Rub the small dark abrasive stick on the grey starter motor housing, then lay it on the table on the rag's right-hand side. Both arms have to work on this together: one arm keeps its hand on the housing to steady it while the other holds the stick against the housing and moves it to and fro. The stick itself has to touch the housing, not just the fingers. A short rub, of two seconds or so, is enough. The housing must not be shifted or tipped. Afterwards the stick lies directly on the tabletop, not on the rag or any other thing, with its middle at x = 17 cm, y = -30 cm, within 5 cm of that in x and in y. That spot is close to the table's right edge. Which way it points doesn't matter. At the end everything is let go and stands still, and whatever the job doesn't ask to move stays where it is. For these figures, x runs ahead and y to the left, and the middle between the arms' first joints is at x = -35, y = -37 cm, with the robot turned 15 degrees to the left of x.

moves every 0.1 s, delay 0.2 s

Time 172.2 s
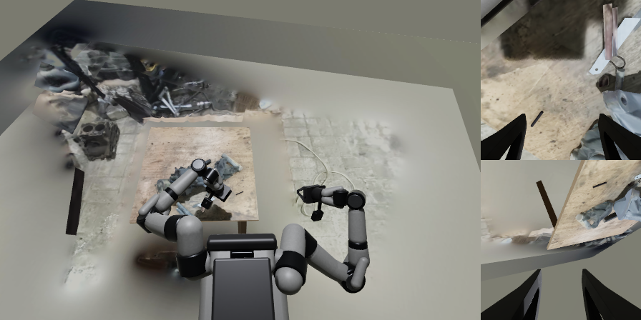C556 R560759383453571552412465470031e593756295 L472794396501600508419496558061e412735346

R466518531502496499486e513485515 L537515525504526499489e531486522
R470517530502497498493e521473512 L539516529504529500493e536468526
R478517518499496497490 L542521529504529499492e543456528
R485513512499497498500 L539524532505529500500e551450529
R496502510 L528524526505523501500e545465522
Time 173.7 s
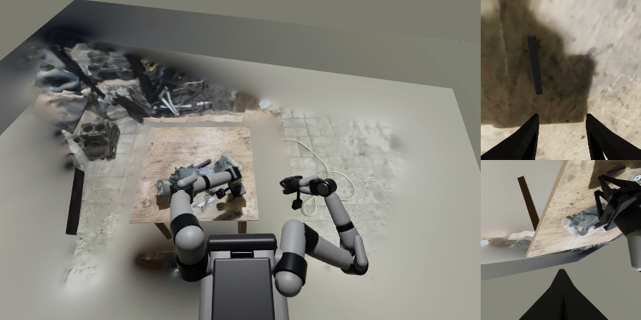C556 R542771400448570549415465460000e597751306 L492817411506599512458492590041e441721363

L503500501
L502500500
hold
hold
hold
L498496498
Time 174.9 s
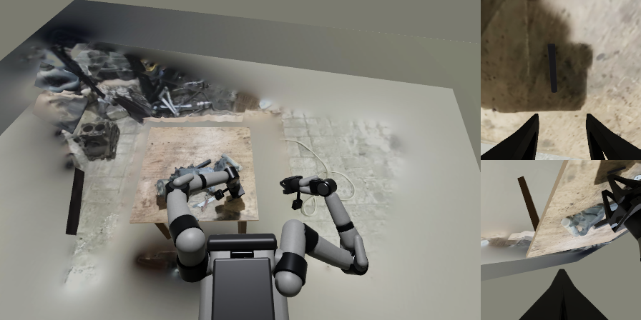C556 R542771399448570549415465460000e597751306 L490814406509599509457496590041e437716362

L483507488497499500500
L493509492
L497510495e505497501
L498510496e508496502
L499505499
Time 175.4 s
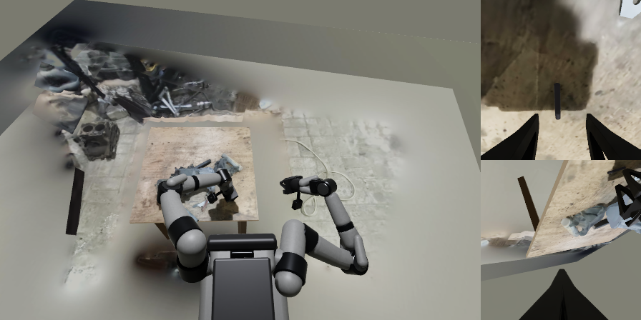C556 R542771399448570549415465460000e597751306 L483815402510599507456498590041e432712360

L503498503
L501499501
hold
hold
L501500500500500500493
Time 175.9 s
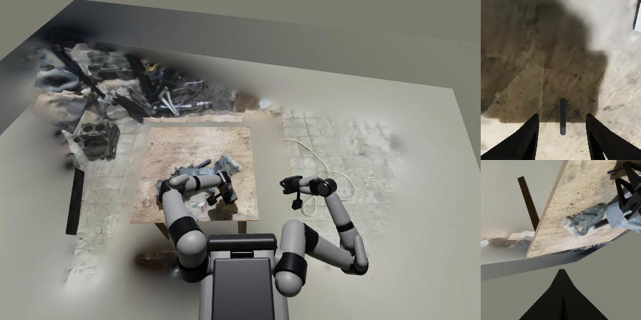C556 R542771399448570549415465460000e597751306 L482818401509599506456499590041e434711360

L500500500500500500493
L501502500499499499487
L501503500499499499491
L501504500500500500495
L503504497e506498501
L503504498e506498501
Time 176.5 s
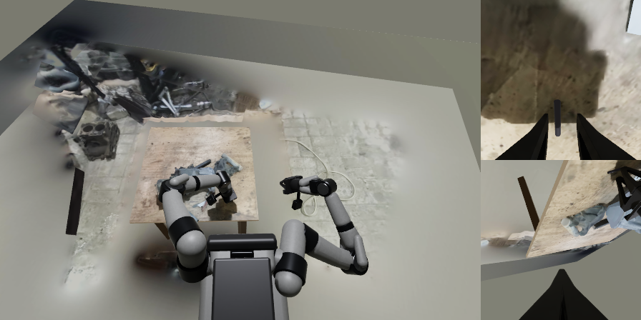C556 R542771399448570549415465460000e597751306 L481818402509599506455498589025e434711360

L500503498
L500502501
hold
hold
hold
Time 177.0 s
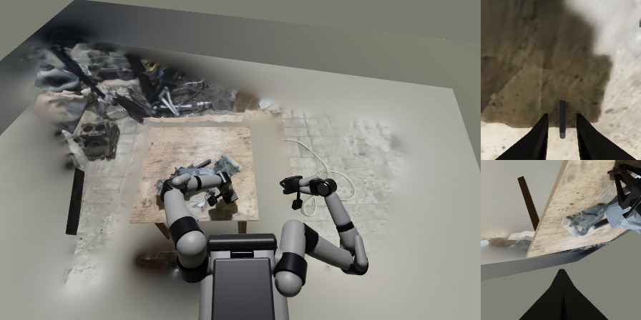C556 R542771399448570549415465460000e597751306 L482819401510599506455499590025e436711361

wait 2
L500502499500500500488
L499504499500500500488
L499504499499500500491
L499503499
hold
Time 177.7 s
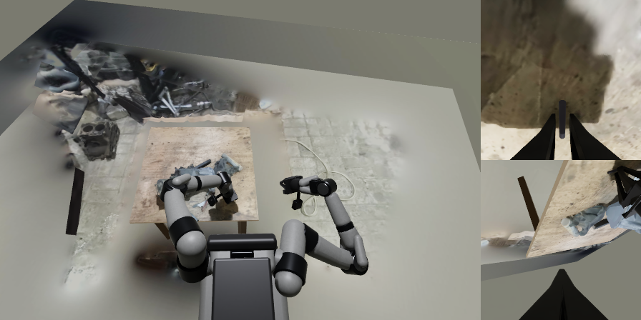C556 R542771399448570549415465460000e597751306 L483820401510599506455499589012e436712361

L500501498
L500501498
L500501498500500500489
L500501499500500500489
hold
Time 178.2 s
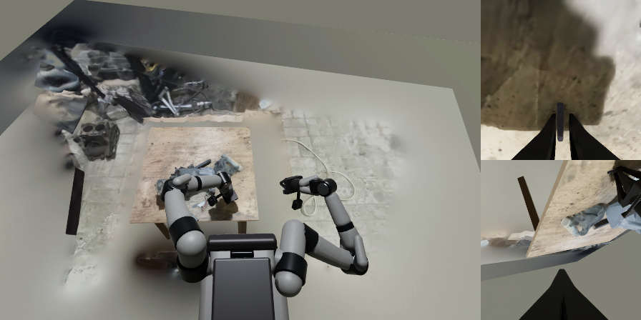C556 R542771399448570549415465460000e597751306 L482820402510599506455499589008e436712361

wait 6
L500497499
L500493499
L497485500499495500496
L491478503498489500496
L484472508498483500496
L482469510497479500496
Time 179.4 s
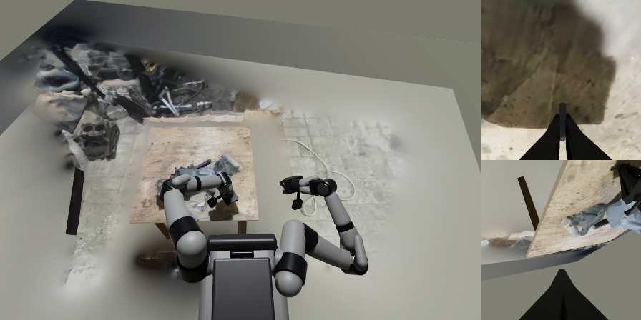C556 R542771399448570549415465460000e597751306 L482819399510599503452502588005e435711360

L480470509496476500496
Re503494499 L480471508496476500496
R491503504e505491504 L481471508496477500496
R483506506500499499500 L481470508496477500496
R466511513500498498500 L481469509496476500496
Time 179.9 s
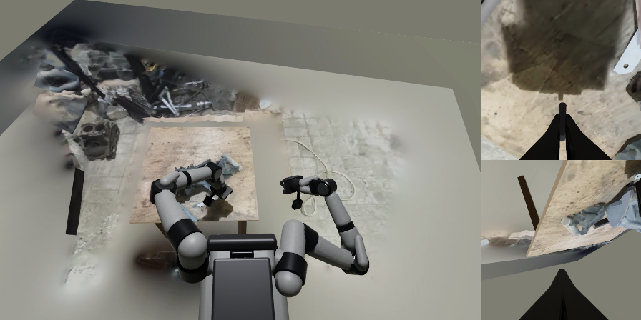C556 R541771400448570549415465460000e598750307 L474807400510599497423510563005e428704357

R455510522501498497500 L478469509496476500496
R449510527502498496500 L479469509497476500496e487484488
R450506534504500496500 L480470509496476500496e488484488
R443505533503500498500 L480470508496476500496
R440505531503499499500 L479470508496476500496
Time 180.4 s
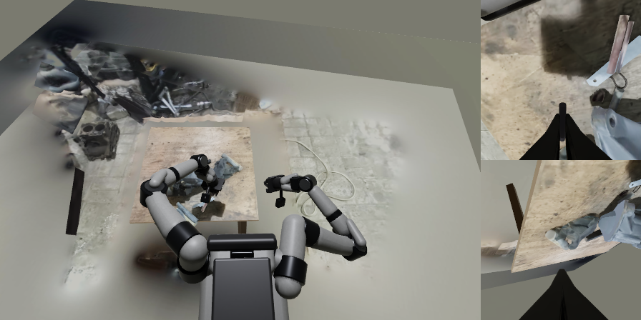C556 R521780406448573544416465459000e596746320 L466795400513599492404515526005e423697352

R439505528503498499500 L478470508496476501496
R437505526 L478472509496476501496
R436505524 L478475510497476501496
R435504523502499499500 L476477512497476500496
R437504521 L472482514496476500496
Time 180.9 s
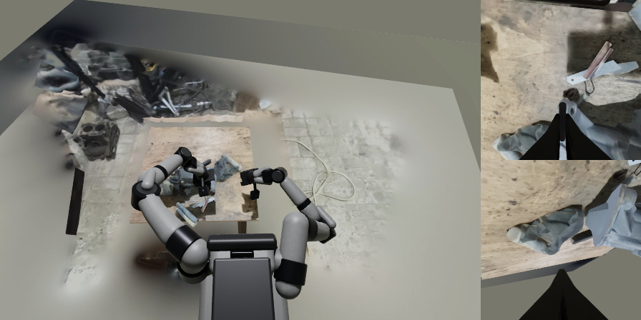C556 R492787419449574545415468458000e575757339 L458783402518598488403516483005e419690347

R439503521e447504524 L471485516496476500496
R449506517e455502518 L472488515496478501496
R455508512 L472490515496480500496e491504495
R467509509 L476494514497486500496e492507498
R477509508 L479499512498490499496
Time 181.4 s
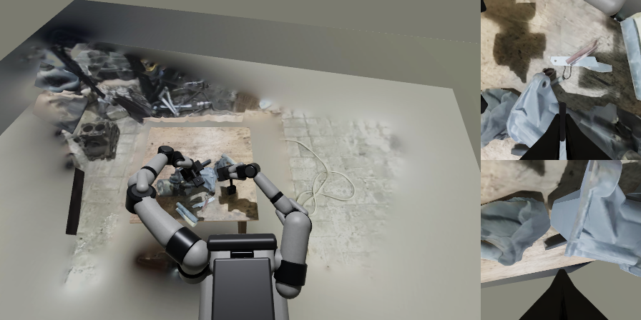C556 R466793428450574545415469458000e552760350 L445778408523597488417513446005e417688344

R487507505 L486503507499495500496
R493507502 L492502506
R497504502 L497499505
R498504501e503494504 L499498505
R497501500e503493504 L502497504
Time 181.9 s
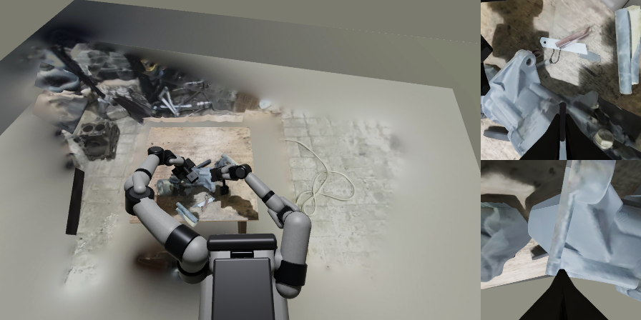C556 R458798431450574545415469457000e545759353 L436779411524596487425511435005e415692344

R498498500 L502496504
R502500501 L502495504
L502495504
L502495504
L502495504
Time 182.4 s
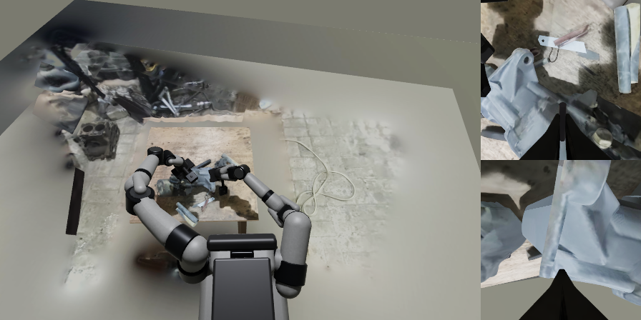C556 R456798431450573546415469457000e545757354 L436780411524596487424510435005e415692344

L502496503
L501497502
L500498501
L500498501
L500498501
L500498501
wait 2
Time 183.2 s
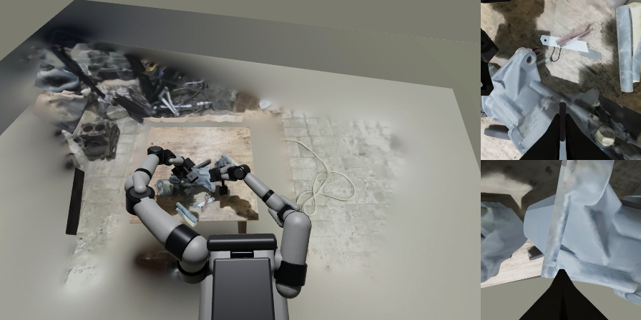C556 R457798431450573546415469457000e546757354 L436779412524596488424511436005e415692344

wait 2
R499501501 L499501501
R498503501 L498502502
R497505501 L495504502
R497506500 L495507501
R498505501 L495509500
